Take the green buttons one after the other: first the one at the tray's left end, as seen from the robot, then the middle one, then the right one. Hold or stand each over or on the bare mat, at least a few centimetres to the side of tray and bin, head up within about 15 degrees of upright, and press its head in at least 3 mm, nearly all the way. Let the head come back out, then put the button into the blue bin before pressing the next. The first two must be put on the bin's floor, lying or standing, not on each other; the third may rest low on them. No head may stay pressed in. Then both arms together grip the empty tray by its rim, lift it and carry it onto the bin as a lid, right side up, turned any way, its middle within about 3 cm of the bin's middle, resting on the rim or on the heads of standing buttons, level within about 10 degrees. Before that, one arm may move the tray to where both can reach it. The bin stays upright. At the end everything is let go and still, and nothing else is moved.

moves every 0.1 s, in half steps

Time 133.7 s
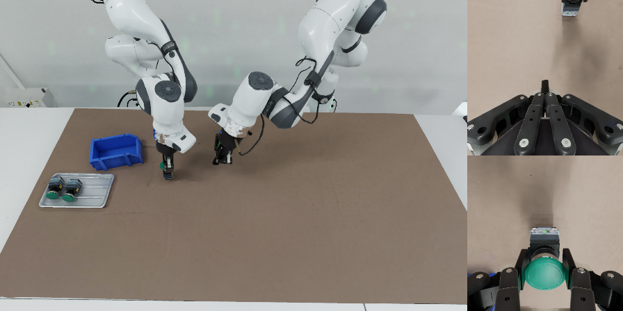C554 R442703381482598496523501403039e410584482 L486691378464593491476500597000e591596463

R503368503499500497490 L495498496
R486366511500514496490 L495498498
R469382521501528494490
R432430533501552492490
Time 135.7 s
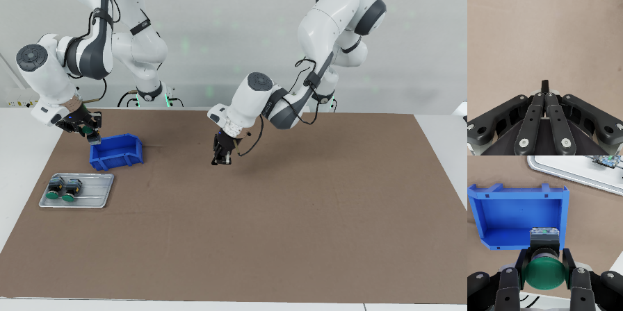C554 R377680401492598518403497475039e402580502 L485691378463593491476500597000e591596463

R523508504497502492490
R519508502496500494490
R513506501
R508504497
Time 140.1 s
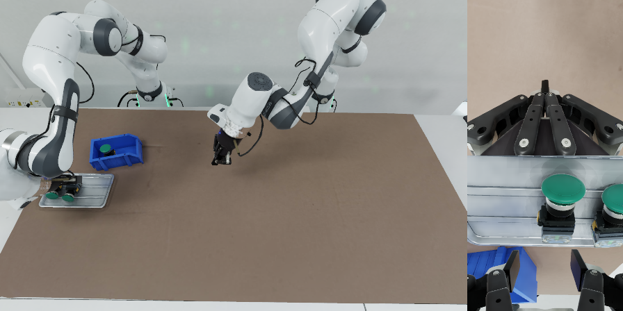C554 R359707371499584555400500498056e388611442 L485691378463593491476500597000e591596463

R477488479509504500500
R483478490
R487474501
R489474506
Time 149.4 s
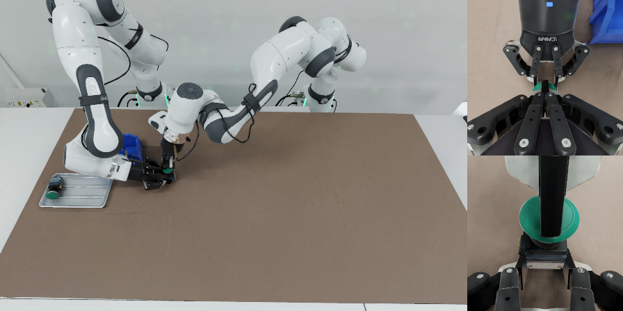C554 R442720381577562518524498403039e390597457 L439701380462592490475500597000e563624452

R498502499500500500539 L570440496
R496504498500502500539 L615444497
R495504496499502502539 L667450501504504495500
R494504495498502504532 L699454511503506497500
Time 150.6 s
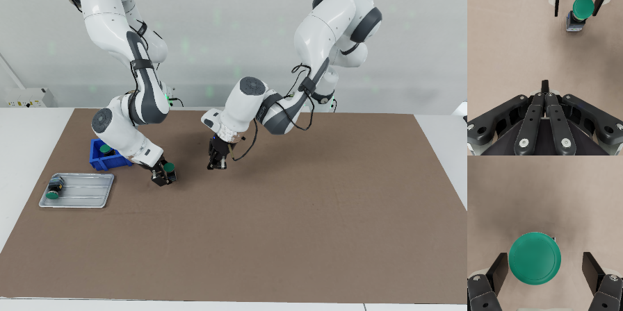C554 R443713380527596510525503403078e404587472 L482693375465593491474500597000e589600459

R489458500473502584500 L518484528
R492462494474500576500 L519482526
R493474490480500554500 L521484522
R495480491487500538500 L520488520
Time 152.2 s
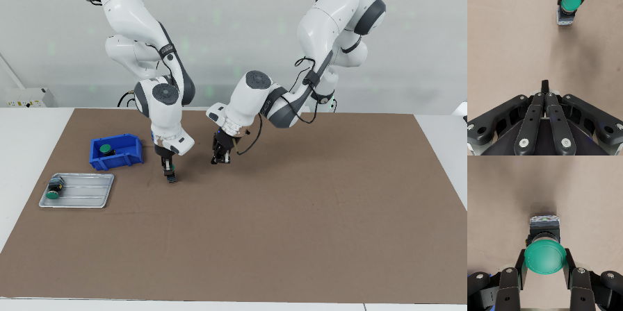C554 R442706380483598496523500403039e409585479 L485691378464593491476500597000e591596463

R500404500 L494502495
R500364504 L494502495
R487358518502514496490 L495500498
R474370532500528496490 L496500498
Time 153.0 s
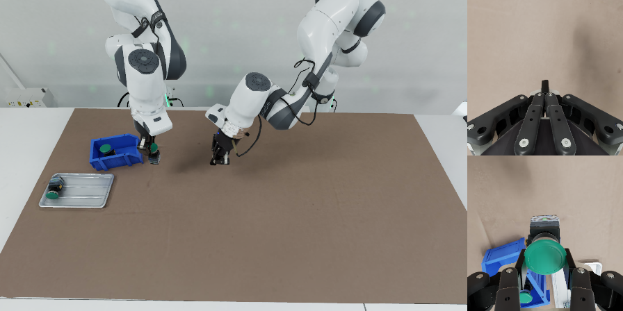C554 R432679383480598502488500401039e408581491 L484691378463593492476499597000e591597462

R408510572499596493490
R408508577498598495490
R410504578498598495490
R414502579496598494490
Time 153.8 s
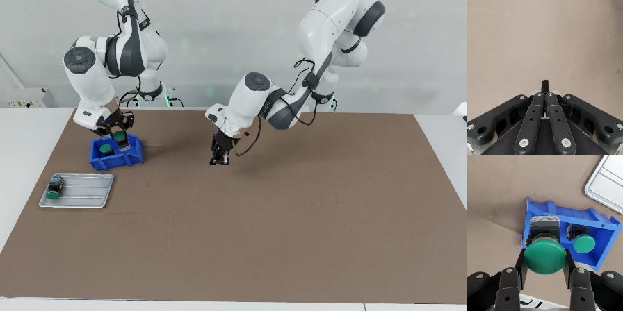C554 R401680400491598518408498461039e405580503 L484691378463593492476499597000e591597462

R474504543496544494490
R492504532496526494490
R505504522496512494490
R509504519496506494490
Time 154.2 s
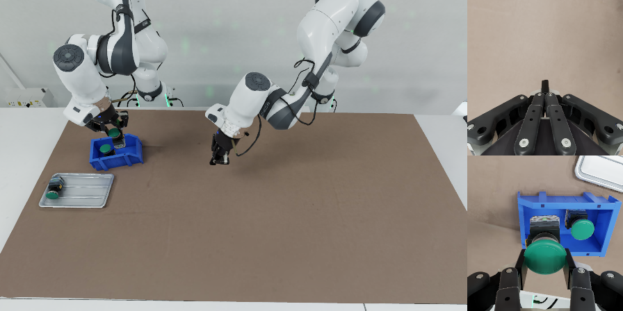C554 R398680402493598519404498474039e405580505 L484691378463593492476499597000e591597462

R510502518496504494490
R510502518496504494490
R507502514495502496490
R503500508
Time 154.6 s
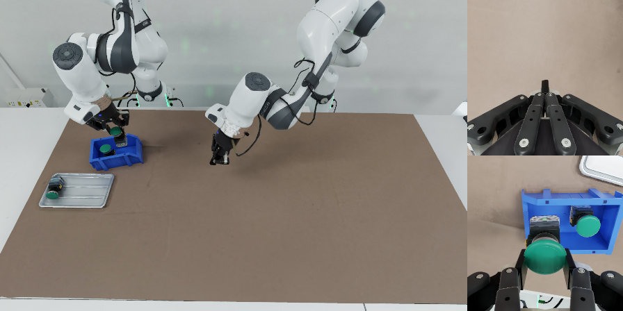C554 R399680405495598519403500476039e405580507 L484691378463593492476499597000e591597462

hold
R502502496
R501504494
R501504494
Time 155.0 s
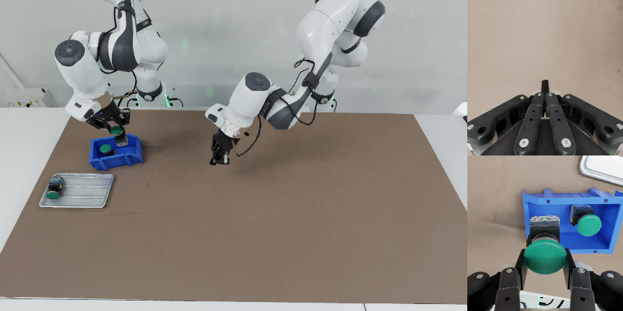C554 R399680405495598517403500476039e406580509 L484691378463593492476499597000e591597462

R498502495
R500502496
R500502496
hold
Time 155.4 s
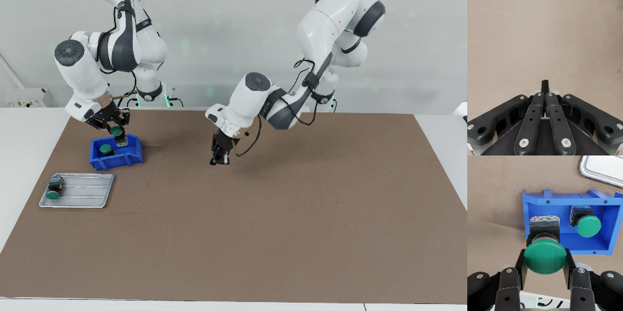C554 R399680405495599516403500475039e406580509 L484691378463593492476499597000e591597462

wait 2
R500506496
R500510496
R500532496
R499554497
R499580497
R500596500
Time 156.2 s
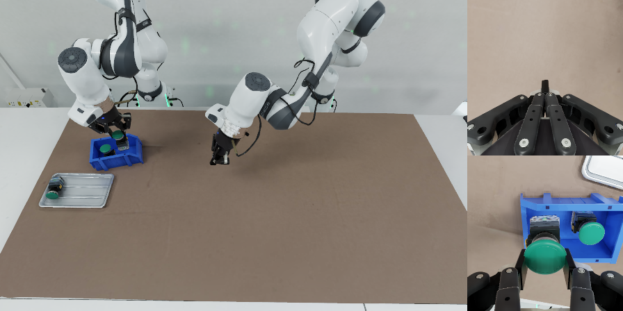C554 R399687404496599516403500475039e406580507 L484691378463593492476499597000e591597462

R502596496
R503590493
R502568490
R502550490
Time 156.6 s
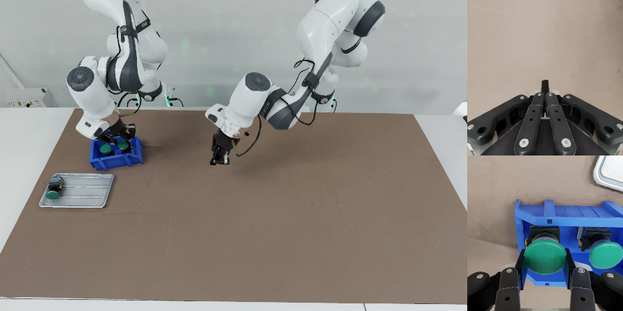C554 R399700404497599516403501475039e405580501 L484691378463593492476499597000e591597462

R501534492
R501526494
R500524496
R499524497
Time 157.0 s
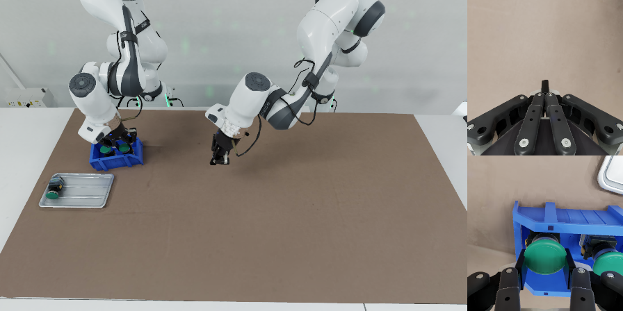C554 R399703403498599517403502474039e404580498 L484691378463593492476499597000e591597462

R499526497
R499528497
R499524497
R499522497
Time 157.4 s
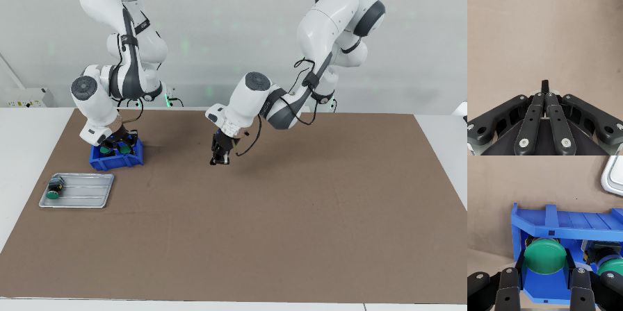C554 R399705403498599516403502474039e404580496 L484691378463593492476499597000e591597462

R498516499
R496512498
R496510498502502505514
R496510498502502505508
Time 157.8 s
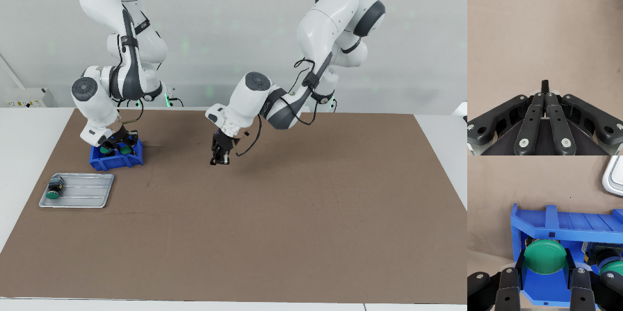C554 R400706403498599517403502474041e404581496 L484691378463593492476499597000e591597462

R496510498502502505508
R496510498
R496500498
R499486497
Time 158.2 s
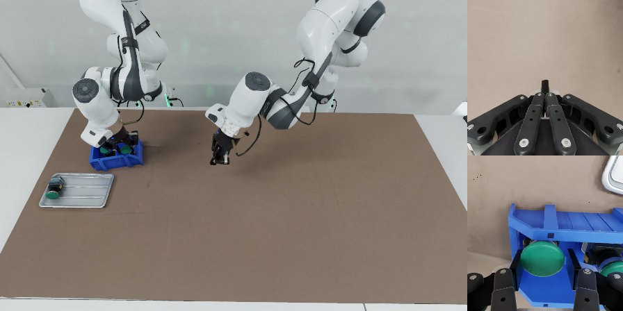C554 R399707403497598517403501475047e404581495 L484691378463593492476499597000e591597462

R499450497
R499416497
R489402495
R480400495505500502500
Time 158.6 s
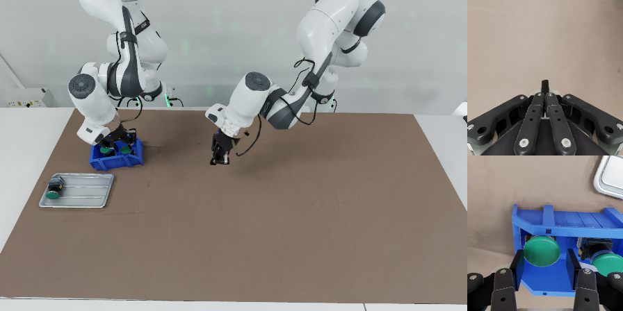C554 R399700401497598517403501476047e404581496 L484691378463593492476499597000e591597462

R440424477514502504500
R402452460522504505500
R365480434529506504500
R345506415536506503500
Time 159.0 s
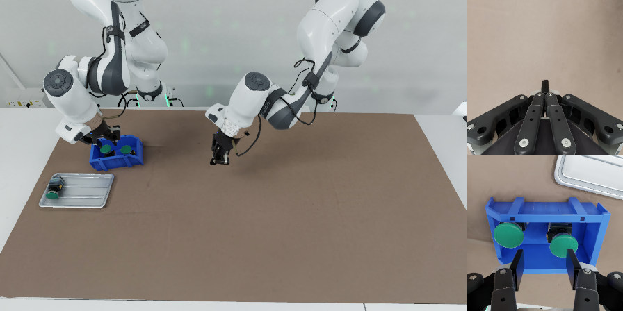C554 R386692397493597524402498479047e401582490 L484691378463593492476499597000e591597462

R337528400543506502515
R334540392545506503515
R336548388545506503514
R338552387543506502500
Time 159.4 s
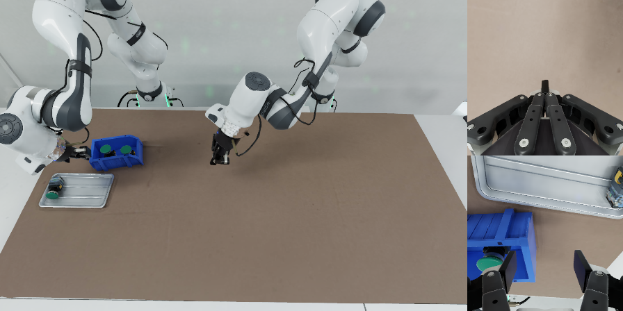C554 R361698384492590543401499484062e391593464 L484691378463593492476499597000e591597462

R360546401537506501500
R380538415532504501500
R422520440522500501500
R456500460515498500500
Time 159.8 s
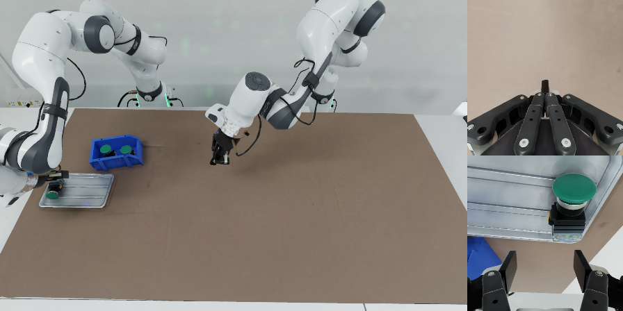C554 R344707373493583555401500488062e382611444 L484691378463593492476499597000e591597462

R481482478509496500500
R493470490505496498500
R496468498504496500500
R499472502504496500500
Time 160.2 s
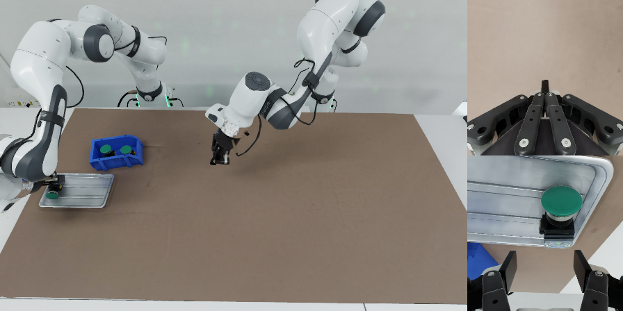C554 R343708370493583556401500488062e381616440 L484691378463593492476499597000e591597462

R500476504505496498500
R498482504504496500500
R499488502
R499496502
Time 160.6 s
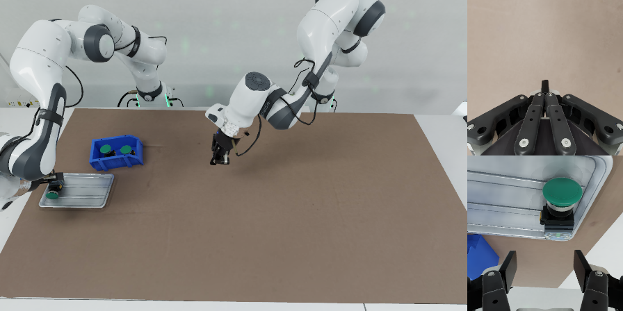C554 R343704371493582557401501487062e382616440 L484691378463593492476499597000e591597462

hold
hold
hold
hold
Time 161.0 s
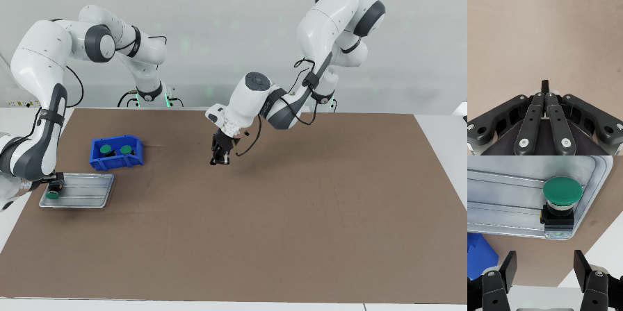C554 R343704371492581558401500486062e382616440 L484691378464593492476499597000e591597462

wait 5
R491504505
R483510512
R477528518
R472548523
R479568517
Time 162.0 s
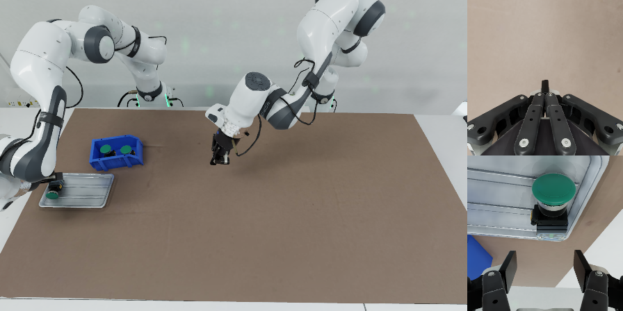C554 R340708373492581558401500486062e381616440 L484691378464593492476499597000e591597462

R485578513
R494566508
R498550504
R499526502
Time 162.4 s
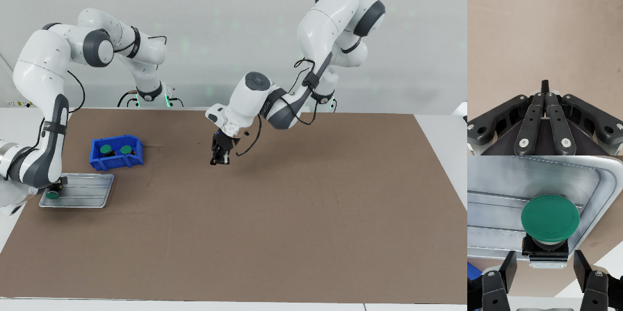C554 R339717374492580559401501486062e380619439 L484691378464593492476499597000e591597462

R498512499
R498504499494500499460
R498504499494500499460
R497502501494502499460
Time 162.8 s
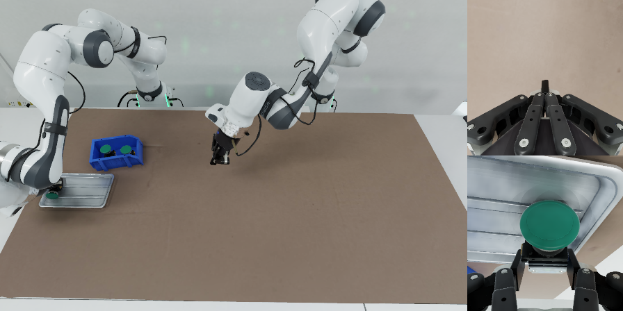C554 R338718374492581559401500485043e380619439 L484691378464593492476499597000e591597462

R499502502496502500460
R501494503496502498460
R503484503496502498460
R505452504496500498460
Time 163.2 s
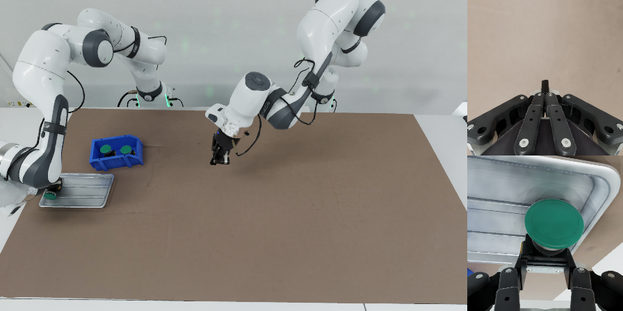C554 R338717374492581558401500486040e380618439 L484691378464593492476499597000e591597462

R509422504
R534406507492490488490
R559398511488480477490
R604410518481464460490
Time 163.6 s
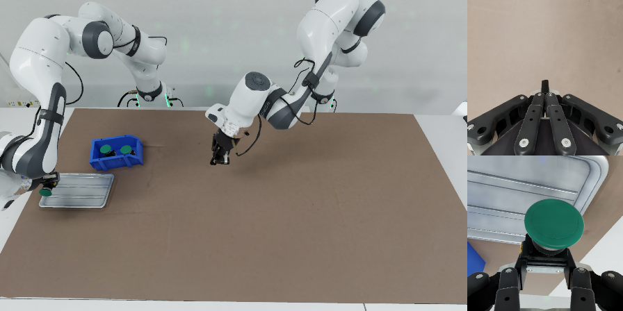C554 R340707372492584553402504478040e382612444 L484691378464593492476499597000e591597462

R639426523472454446490
R661438527465446436490
R669442535463442433490
R667448538463440433490 L491500500
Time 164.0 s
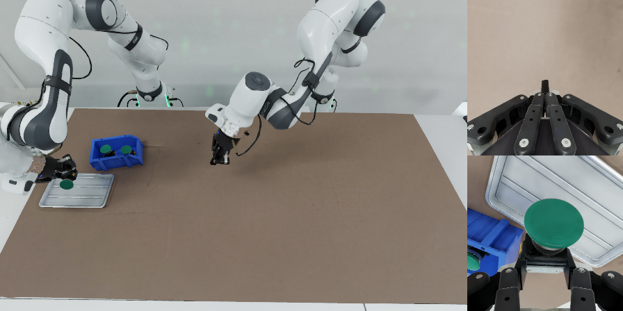C554 R363698372506592538418527449040e386598456 L484691378464593492476499597000e590597462

R663454537462440434490 L482502501
R663468532462440434490 L464504501500498500500
R660478529460442434490 L447504500500496500500
R660490524460442434490 L431504497
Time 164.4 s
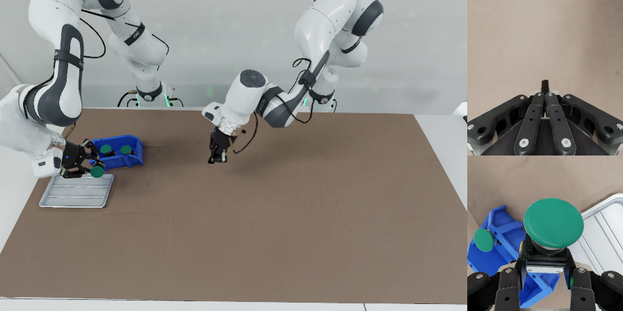C554 R388694376528592526452537421040e390590468 L481691380465593490475501597000e589597462

R657496521460442434490 L419506494501496503500
R658508519460440434490 L413514489503496503500
R658516515460440434490 L412520486503494503500
R659522513458442433490 L413524485505494504500
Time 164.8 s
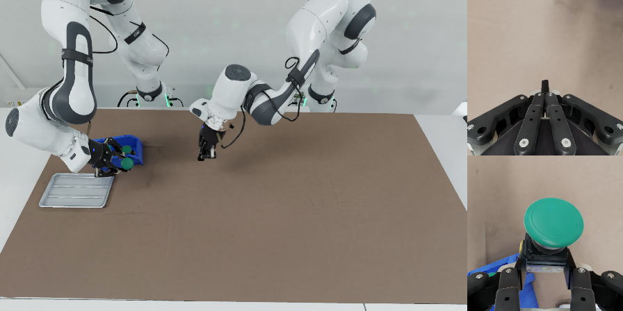C554 R409697379548585522488532406040e393588471 L473690381465593488472502596000e585599462

R659524508459442431490 L413524485505496502500
R650528502462444434490 L413524485505496502500
R645534495465448436490 L413522483504496502500
R612548485475462449490 L413522483504494502500
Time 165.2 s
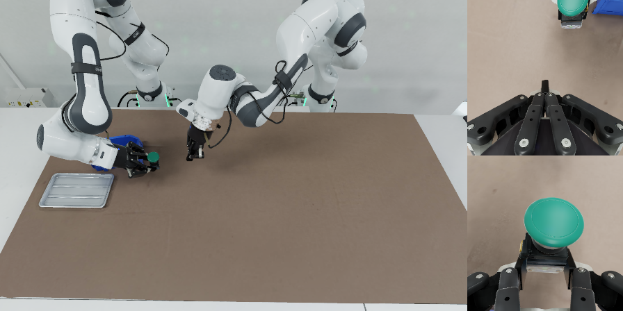C554 R433703384566570526529508405040e392590467 L462691382465593487469502595000e578604459

R582562480482476461490 L413524485504494502500
R549568474490488474490 L413524485504494502500
R531568470493496481490 L413524485504494502500
R524548467496500485490 L415526484504494502500
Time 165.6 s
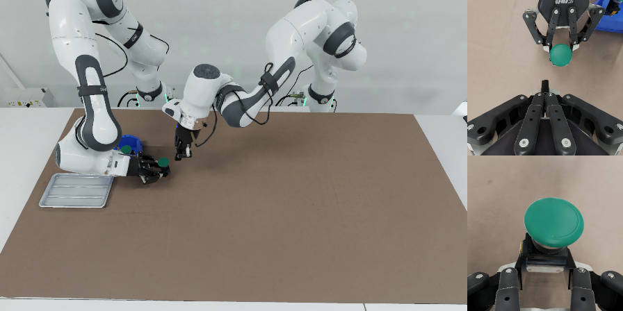C554 R438715385570565529538501408040e390595459 L452691382465593485466502594000e572610458

R522528466497502488490 L415528484504494502500
R522512466498504490490 L424528483504496500500
R522502466498504490490 L433528483504496500500
R522500466497504492490 L449534481
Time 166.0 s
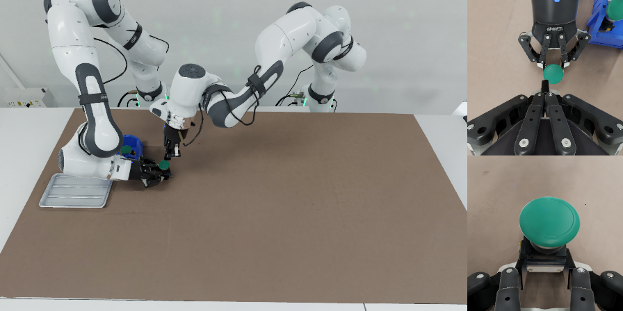C554 R438719385571564530539500408039e388597456 L443692383466593485464502593000e566616457

R522502466497504492490 L465542480
R521502468497504492490 L478558481
R521504468498504490490 L486572483
R519504467500504491490 L486572483
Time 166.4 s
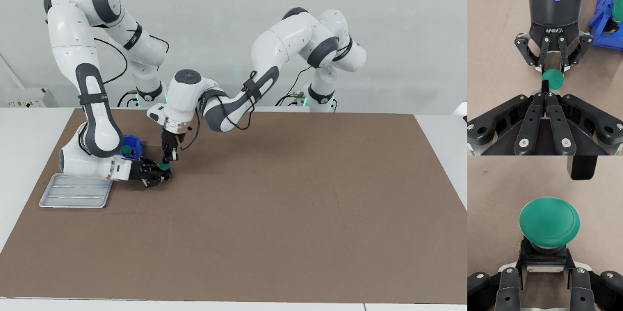C554 R439720385571564529539500408039e388597456 L441697382467593486463501593000e563619456

R519504467500504491490 L483570484
R519502469499504493490 L482554485
R519502469499504493490 L483542488
R517502473499504493490 L485528489
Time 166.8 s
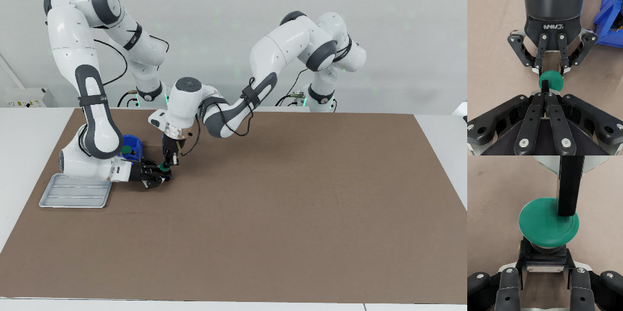C554 R440720383572563528538499407039e388598455 L441702382467593486463501593000e562622455

R512502479500502496490 L487526490
R508502488 L488528492
R502502496 L488528492
L488528492
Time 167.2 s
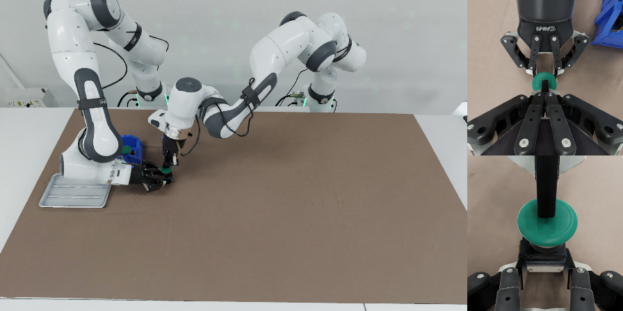C554 R441720380573562528537498407038e388600453 L441702381466593485463501593000e562622455

R498502504 L488526492
R498502504 L489518495
R498502504 L495518498
R498502504 L498518499
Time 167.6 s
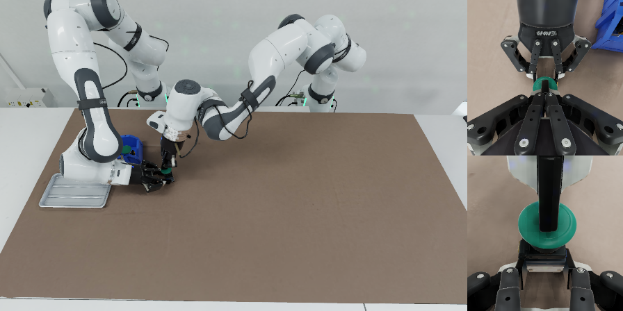C554 R441720380573562528537498407038e388600453 L439703380465593485463501593000e561624454

R498502504 L502518501
R498502504 L502518501
R498502504 L502518501
R498500504 L502518501
R498500504 L504518502
R498500504 L504518502
R498500504 L504518502
R498500504 L504518502
L504506502
R499500502 L502494501
L512468499
R500500500 L521444497
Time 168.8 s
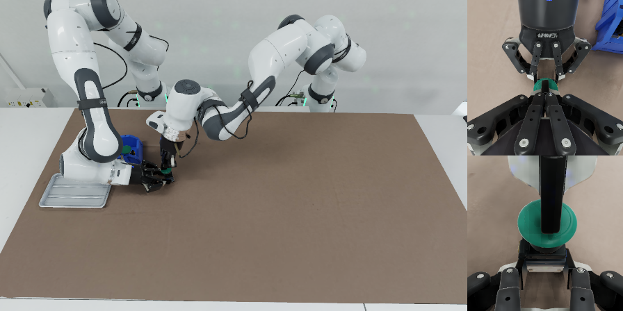C554 R441720380573562528537498407038e388600453 L439702380465592485463501593000e562624454

R500502500500500500539 L567440489
R500502500500500500539 L611442482
R500502500500500500539 L661446479
R500498500500500500532 L694450485505506498500
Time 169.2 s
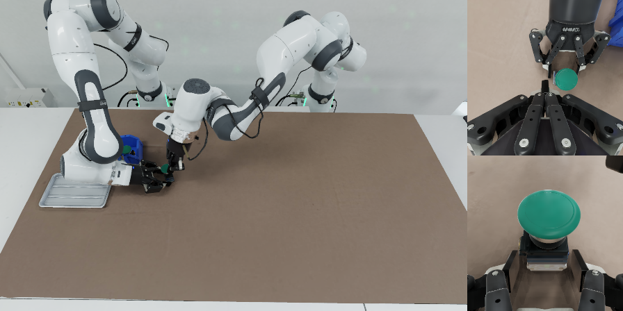C554 R441721381573562528537498407057e388600453 L447697373466592483461502592000e566620453

R501486498496500509520 L683458499504506500500
R500476496491500520508 L663464514504506500500
R501464498485500537500 L610474532503506499500
R499450506481500551500 L567480541503508499500
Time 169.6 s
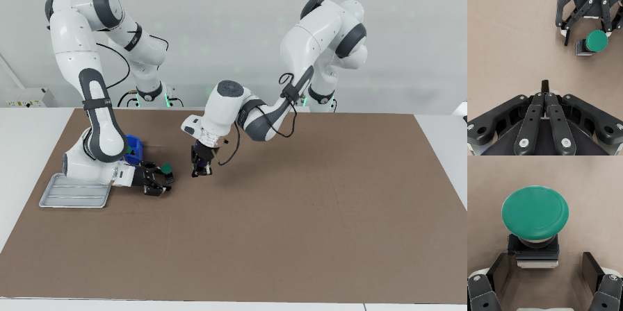C554 R442722378568568525536498407077e390599454 L470693367466593484460501592000e580608454

R497438516479500561500 L535484544503508499500
R495432526477500566500 L521484540504508502500
R489434530476500568500 L517484534504506502500
R487438529476502568500 L520482529503506503500
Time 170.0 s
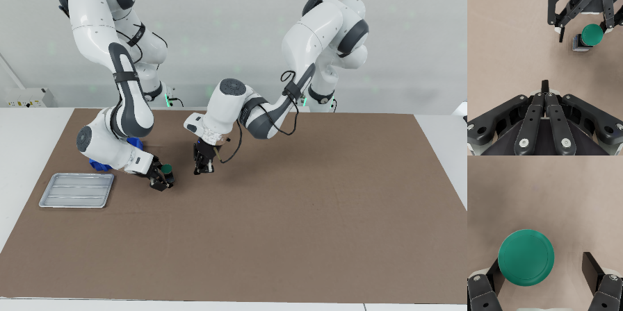C554 R443715377543588517538499407077e400591465 L471693370466593485462500592000e581606455

R483444527476502562500 L522482525
R482450525478502558500 L521488521
R481460522483502543500 L516498518
R481470518489504530500 L508506512
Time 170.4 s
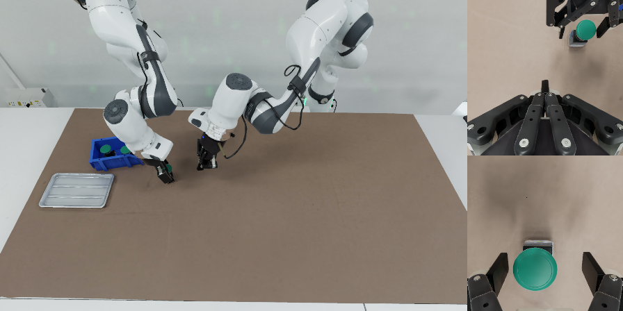C554 R444709379520597509538501408077e405586474 L473690372465593486463500593000e583603457

R480480515493504516500 L499508506
R478486514495504511500 L496508500
R479490512496502509460 L494504495
R479490512497502507460 L494502495
